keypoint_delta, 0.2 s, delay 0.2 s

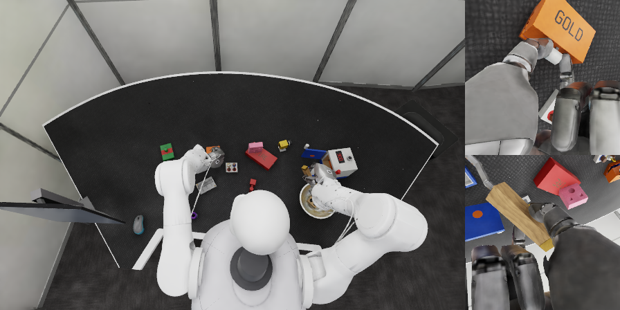R 345 1071 367, -23 95 21, -68 0 -73, 18, tips -49 -84 194, -47 -110 194, -28 -79 95, -8 -80 88, 11 -86 81. L -107 1235 534, -15 69 71, 99 9 11, 14, tips -46 87 187, -45 111 189, -26 85 90, -5 87 85, 13 92 75. Camera 1293, 0 92 40, 100 0 0

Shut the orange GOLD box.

R500500500488500488512500513t500501500i500500500m500500500 L501513491495500499504501500l500500500
